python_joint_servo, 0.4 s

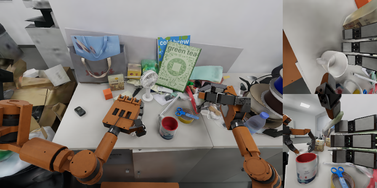R joints 80 -104 -74 -115 34 19 34, 489 -248 234, 5 100 -3, -59 5 81, 11, tips -134 -61 123, -116 -78 115, -87 -99 113, -67 -125 102. L joints -140 -87 11 105 41 -87 88, 434 13 63, -15 -13 -98, 87 45 -19, 49, tips -132 57 131, -150 121 126, -117 141 128, -93 165 116. Torso joints 607. Base. Head 0 46. Camera 85 1 656, 69 0 -72, 1 -100 1
right.servo_j([1.401, -1.812, -1.284, -2.008, 0.595, 0.337, 0.599])
right.gripper.move(0.011)
right.move_thumb(-0.134, -0.061, 0.123)
right.move_index(-0.116, -0.078, 0.115)
right.move_middle(-0.087, -0.099, 0.113)
right.move_ring(-0.067, -0.125, 0.102)
left.servo_j([-2.450, -1.513, 0.184, 1.839, 0.721, -1.525, 1.536])
left.gripper.move(0.049)
left.move_thumb(-0.132, 0.057, 0.131)
left.move_index(-0.150, 0.121, 0.126)
left.move_middle(-0.117, 0.141, 0.128)
left.move_ring(-0.093, 0.165, 0.116)
torso.move(0.607)
base.move(0.000, 0.000, 0.000)
head.move(0.000, 0.804)

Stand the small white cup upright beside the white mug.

right.gripper.move(0.010)
right.move_ring(-0.068, -0.126, 0.102)
left.servo_j([-2.451, -1.519, 0.202, 1.827, 0.722, -1.527, 1.517])
left.gripper.move(0.048)
left.move_thumb(-0.133, 0.057, 0.131)
left.move_middle(-0.117, 0.140, 0.128)
left.move_ring(-0.092, 0.165, 0.116)
base.move(0.000, 0.000, -0.001)
head.move(0.000, 0.802)
